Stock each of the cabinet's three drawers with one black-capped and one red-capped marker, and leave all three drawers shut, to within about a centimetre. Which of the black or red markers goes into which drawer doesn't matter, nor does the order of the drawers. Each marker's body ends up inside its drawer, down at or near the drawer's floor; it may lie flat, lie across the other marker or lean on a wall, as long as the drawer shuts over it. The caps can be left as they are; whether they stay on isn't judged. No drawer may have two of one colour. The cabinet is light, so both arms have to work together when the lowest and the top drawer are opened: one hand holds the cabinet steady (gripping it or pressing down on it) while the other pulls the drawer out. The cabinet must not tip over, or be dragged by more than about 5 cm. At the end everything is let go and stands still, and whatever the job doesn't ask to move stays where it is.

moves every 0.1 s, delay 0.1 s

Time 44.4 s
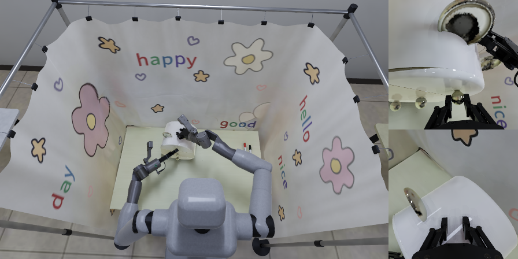C561 R476795407443563554569500573024e583751330 L475808381571529565542410494020e417791260

R503511497
R503511496
R503511496
R503511497
R503511497 L500500500500500499517
R503511496 L500500500500500499517
R503511496 L499501500500500500512
R503511497
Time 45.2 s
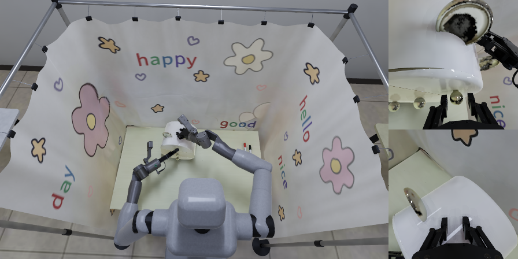C561 R476795407443563554569500573024e583751330 L475807381571528565541409494035e417791260

R503511497
R503511496
R503511496
R503511497 L495500489
R503511497 L490499478
R503511496 L489505475500500502500
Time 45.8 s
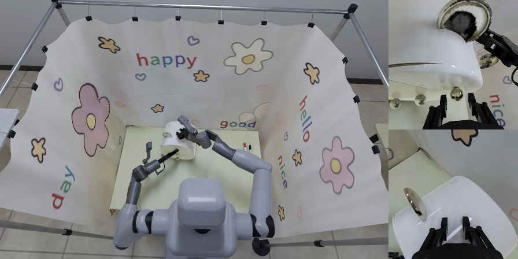C561 R476795407443563554569500573024e583751330 L474807378571528565541409494036e416790257

R503511496 L490510476500500503500
R503511497 L491524481500500506500
R503511497 L491536486501500508500
R503511496 L496551495500500510500
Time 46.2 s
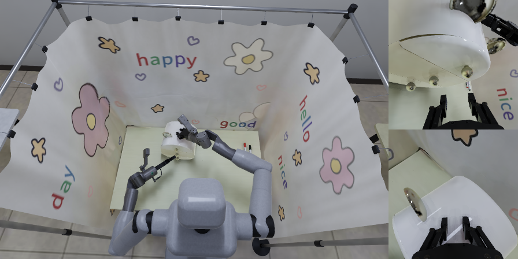C561 R476795407443563554569500573024e583751330 L470814370569532565548412492036e414787249

R503511496 L499560501500500512500
R503511497 L503551507501500510500
R503511497 L505541509500500507500
R503511496 L508528512500500504500
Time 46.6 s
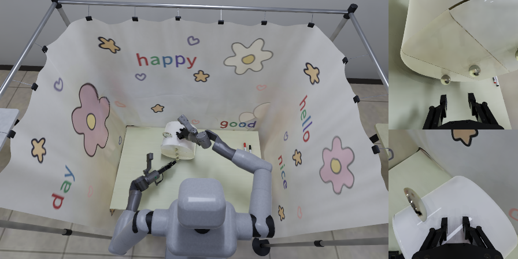C561 R476795407443563554569500573024e583751330 L469836371563541566561421491036e415788252

R503511496 L510519515
R503511497 L510510516
R503511497 L510505516
R503511496 L508503514
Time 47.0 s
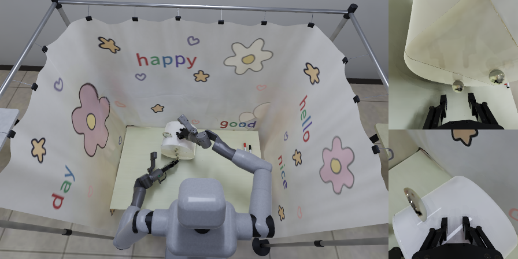C561 R476795407443563554569500573024e583751330 L472843377562543566563423491036e417791258

R503511496 L507503512
R503511497 L505503508
R503511497 L504502506
R503511496 L502501503
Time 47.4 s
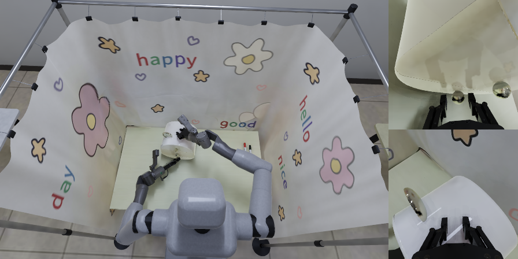C561 R476795407443563554569500573024e583751330 L474844380562543566563423491036e419792262

R503511496
R503511497
R503511497
R503511496
R503511496
R503511497
R503511497
R503511496 L501500500500500501477
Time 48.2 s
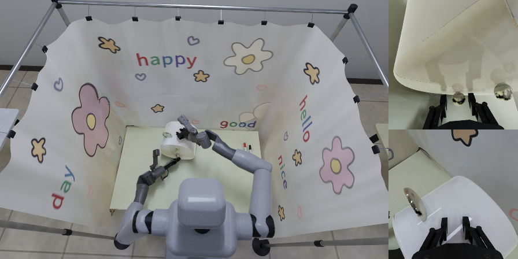C561 R476795407443563554569500573024e583751330 L475845381562543566563423491036e420793262

R503511496 L501500500500500501477
R503511497 L501499500501500500485
R503511497 L499500500500500500493
R503511496 L499500500500500500493
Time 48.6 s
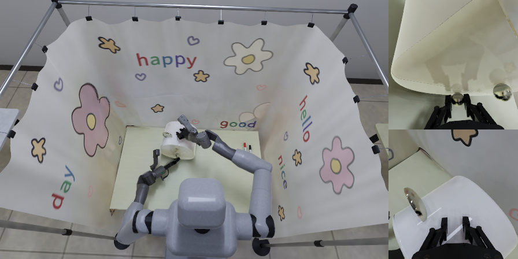C561 R476795407443563554569500573024e583751330 L475845381561543566564423491021e420793262

R503511496 L500500500500500500493
R503511497 L499500493
R503511497 L499499486
R503511496 L497499475
R503511496 L496499468
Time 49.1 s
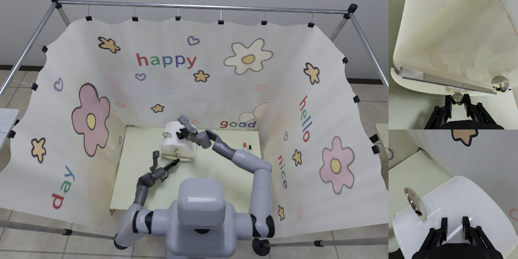C561 R476795407443562554569500573024e583751330 L474845377561543566564423491021e419792258

R503511497 L495499463
R503511497 L495500461
R503511496 L495500462
R503511496 L495500463
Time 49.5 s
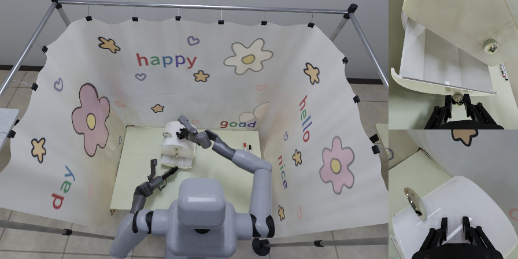C561 R476795407443562554569500573024e583751330 L472844363561543566564423491021e416787247

R503511497 L496500467
R503511497 L496500472
R503511496 L497500480
R503511496 L498500485
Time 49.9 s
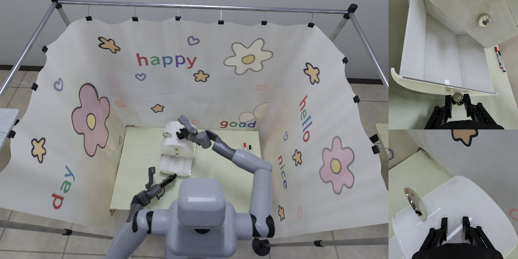C561 R476795407443562554569500573024e583751330 L471844351561543566563423491021e414781237

R503511497 L499500492
R503511497 L499500497
R503511496
R503511496
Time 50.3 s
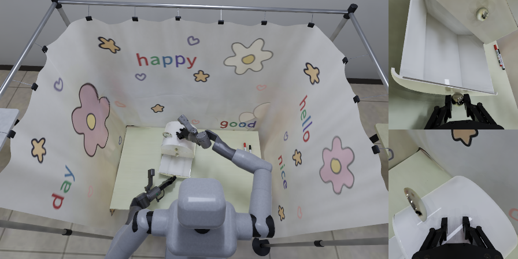C561 R476795407443562554569500573024e583751331 L470844348561543566563423491021e413779235

R503511497
R503511497
R503511496
R503511496
R502497498498500498540
R500483500498500498540
R509472500500502499534
R515467497500503501515
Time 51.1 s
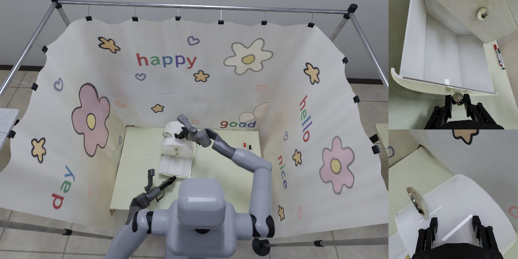C561 R477791406445565552569501572061e584750331 L470844348561543566563423491021e413779235

R535468494498506501505
R550466493497509501500
R560478493498512501500
R563492492498513501500e541508475
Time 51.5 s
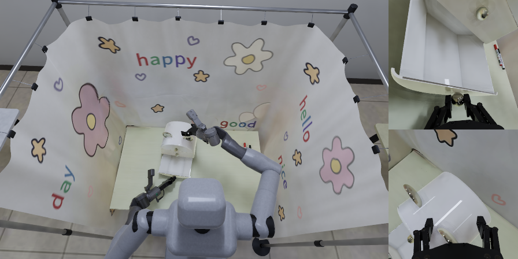C561 R490780403449566554575503566071e593748328 L470844348561543566563423491021e413779235

R564512491497512500500
R562523492497512499500
R559533492497512498500
R557536492497512499500
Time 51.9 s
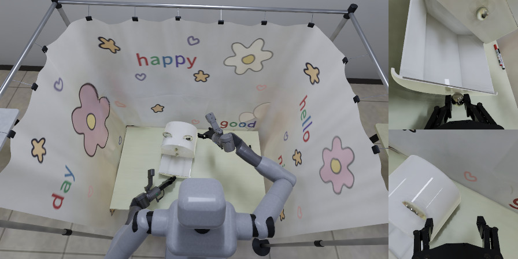C561 R515781400459568561586505551071e609750317 L470844348561543566563423491021e413779235

R557540491497512499500
R556541491497511498500
R554542491497511498500e519508467
R554543491497511498500e517507468
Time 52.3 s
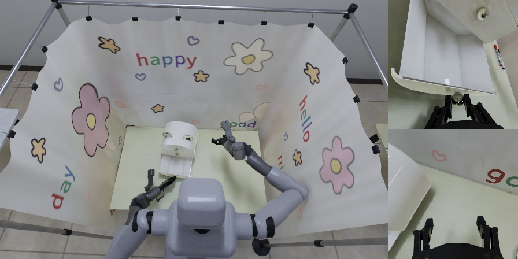C561 R541798397473571565594505534071e621752302 L470844348561543566563423491021e413779235

R553544490497511499500
R555543491497511498500
R556545491497511498500
R556545491497512498500
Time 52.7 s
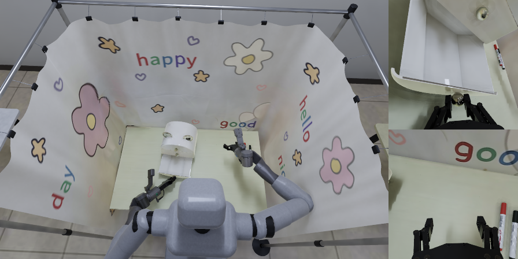C561 R563814394484573567598504519071e627753291 L470844348561543566563423491021e413779235

R556545490497512498500
R555544491497511498500
R550540491497510498500e502506486
R545536492497509498500e500508489
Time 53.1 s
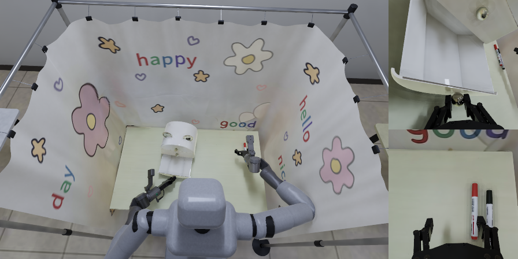C561 R582829391495575566600502505071e629752285 L470844348561543566563423491021e413779235

R535529494498507499500
R528523495499506499500
R515513497499503499500
R505506497
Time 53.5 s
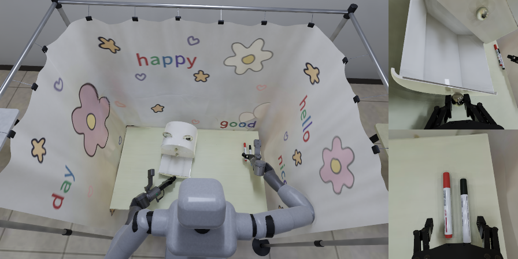C561 R597841388504576564600500494071e629755282 L470844348561543566563423491021e413779235

hold
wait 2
R500504513
R501508526
R501511524
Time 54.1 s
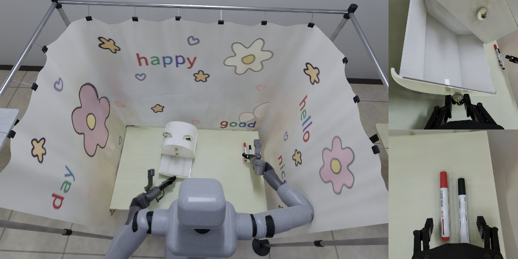C561 R598843391504577563600500494071e628756283 L470844348561543566563423491021e413779235

R501514516
R501517507
R500516503
R501513500
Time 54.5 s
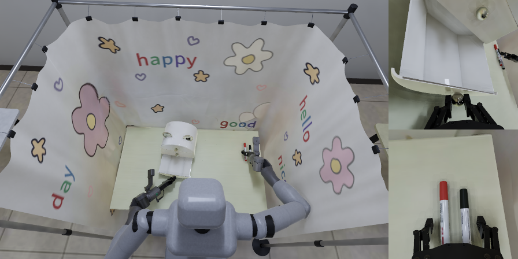C561 R598849397504577564600500494071e624761288 L470844348561543566563423491021e413779235

R500512499
R500507499
R500503499
hold
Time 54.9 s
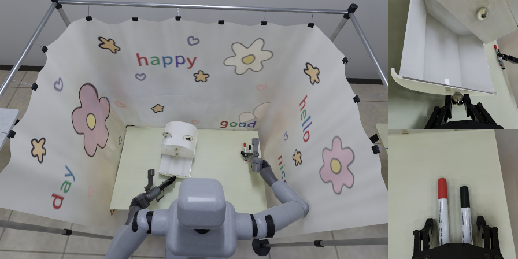C561 R598852397504577564600500494071e623763289 L470844348561543566563423491021e413779235

hold
R500501500500501500460
R500501500500501500460
R500500500500501500465
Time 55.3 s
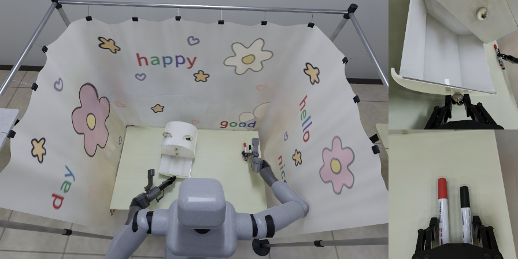C561 R598852397504577564600500494048e622763289 L470844348561543566563423491021e413779235

R501500500500501500484
R501500500500500500493
R500500500500500500493
R500500500500500500493
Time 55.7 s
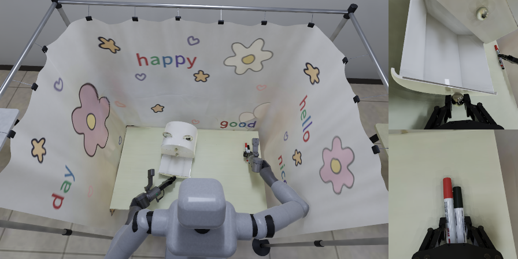C561 R598852397505577564600500493030e623762288 L470844348561543566563423491021e413779235

R498489497
R495478494
R482469487501496501490
R471467480500494501490
R459469473500492501504
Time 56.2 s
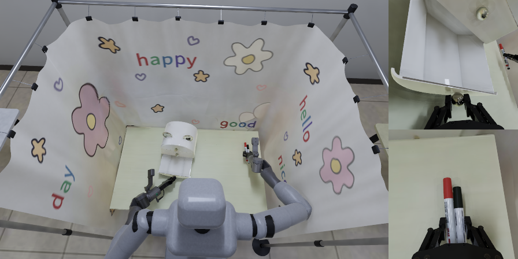C561 R594843393503577564600500495030e626759286 L470844348561543566563423491021e413779235

R449471471500491501500
R445476468499490501500
R443477468500490501500
R443480468500490501500e497509496
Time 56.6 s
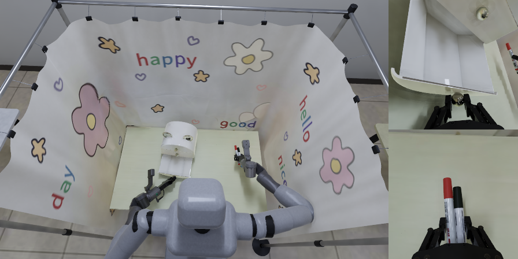C561 R574832382495577564600501507030e628756283 L470844348561543566563423491021e413779235

R441483467499489502500e493514498
R440483469499490502500
R440484469500490502500
R437484469500489502500
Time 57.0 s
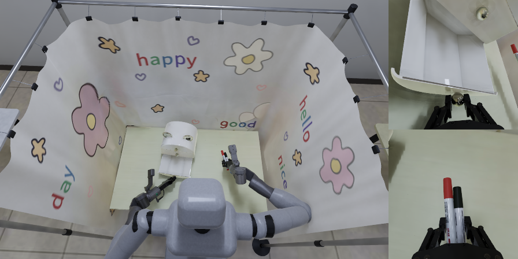C561 R551825369485577562598502521030e625761283 L470844348561543566563423491021e413779235

R438485470499489501500
R436485473499489502500
R436486476500489502500
R434488480500489502500e459533515
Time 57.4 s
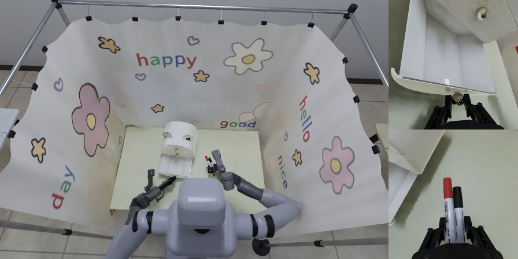C561 R526820358476578558594504535030e616771289 L470844348561543566563423491021e413779235

R433490482500490502500e452533516
R433496489499491502500
R432501493499490501500
R435506505499490501500
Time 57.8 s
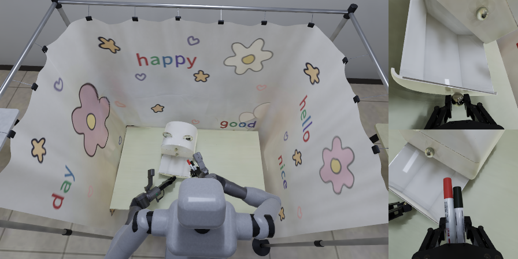C561 R499817353466578553588506548030e597782297 L470844348561543566563423491021e413779235

R438511514499490501500
R452515526499493500500e459500519
R464517531499495499500e466496518
R478515531499497499500
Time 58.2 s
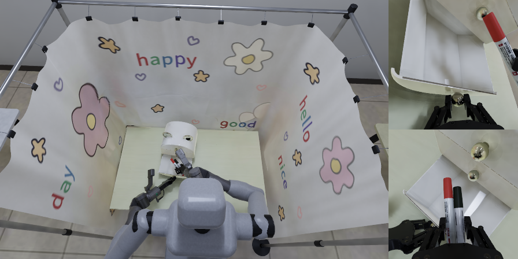C561 R476823359459578546581508558030e580783306 L470844348561543566563423491021e413779235

R487512529500497499500
R495506517
R500501506
hold
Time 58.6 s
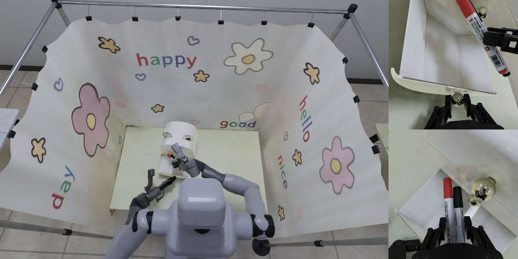C561 R471827368458579545579508560030e574781312 L470844348561543566563423491021e413779235

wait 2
R499507499
R498514498
R500522498
R500526498500501500500
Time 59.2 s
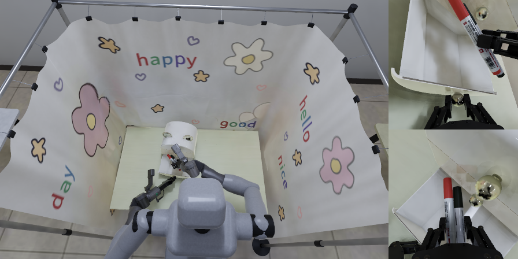C561 R471830368458579545579508561030e574781311 L470844348561543566563423491021e413779235

R502526499
R501524498499502500500
R501519499
R500515498
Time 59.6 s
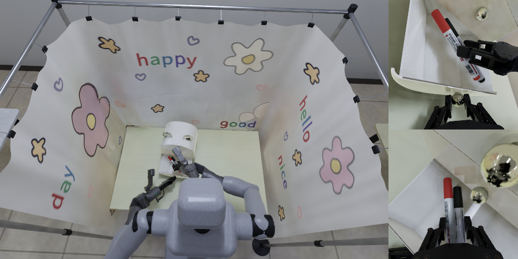C561 R471839368459579546580508559030e574782310 L470844348561543566563423491021e413779235

R500509499
R500506499
R500503500
R500502499
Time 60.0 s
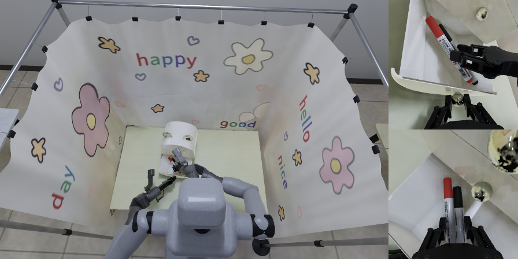C561 R471843368459579546581508559030e574783309 L470844348561543566563423491021e413779235

hold
hold
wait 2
R500501500500501500514
R500500500500501500511
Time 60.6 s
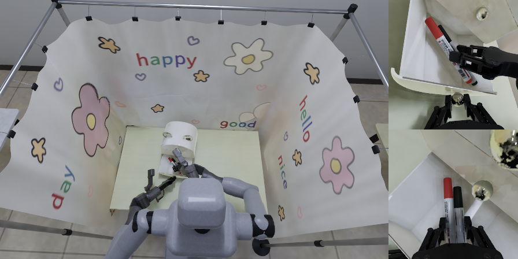C561 R471843368459579546581508559030e574783309 L470844348561543566563423491021e413779235

R500500500500500500507
hold
hold
hold
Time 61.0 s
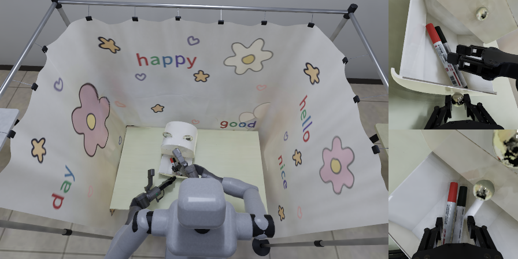C561 R471843368459579546581509558040e573783309 L470844348561543566563423491021e413779235

R500493501
R500485501
R499477500500499500500
R499473500500498500500
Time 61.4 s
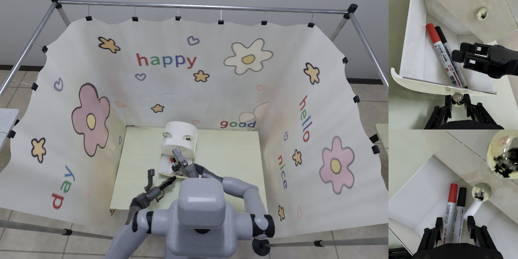C561 R471840368459579545581508559040e574782310 L470844348561543566563423491021e413779235

R501471500 L501500505
R503470499 L502500510
R511473495 L503500522
R519475492 L504500530
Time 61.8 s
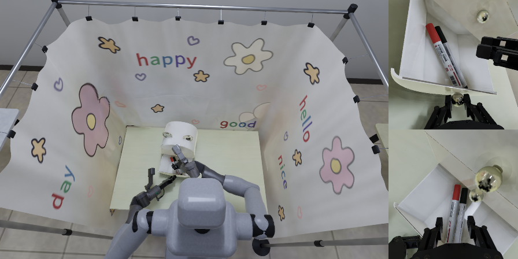C561 R472828367459579545580508560040e576781310 L470844351562543566564423491021e413781238

R532479488500501500500 L505499536
R540481485 L506499539
R539485486 L506499539
R534488488500501500500 L506499539
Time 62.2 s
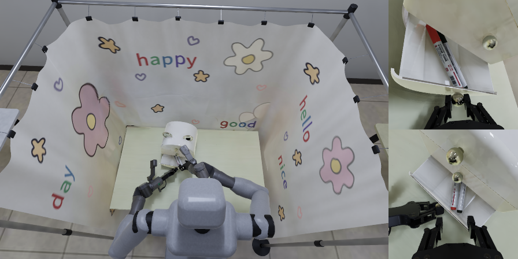C561 R486820362459579545580508559040e587781307 L472844365561543566564423491021e416787248

R519494493 L505499533
R506498497 L504499528
L504499521
Re504495504 L503499516
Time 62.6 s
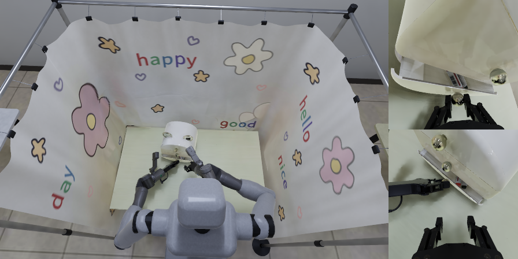C561 R492818360459579546581508558040e594780304 L474845377561543566564423491021e418791259

Re504494505 L502499510
L502499507
L502499504
L501499502
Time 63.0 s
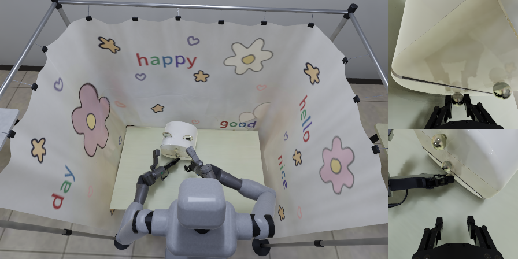C561 R492818360459579546581508558040e594779305 L475845381561543566564423491021e419792262

hold
hold
hold
hold
